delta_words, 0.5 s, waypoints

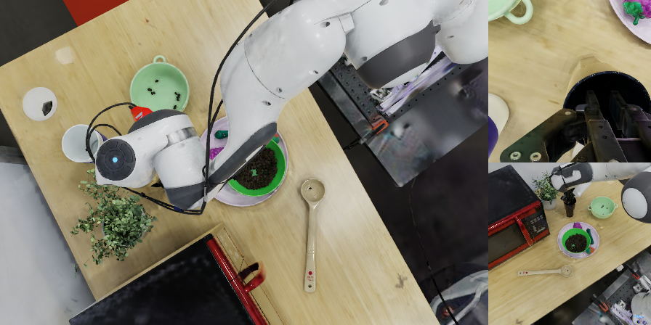R -210 1055 63, 1 100 1, 75 0 -67, 19. Camera 1169, 0 100 8, 100 0 0

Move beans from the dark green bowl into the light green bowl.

R right 5 up 47 tipnear 1 cw 2 tipleft 1 open 46
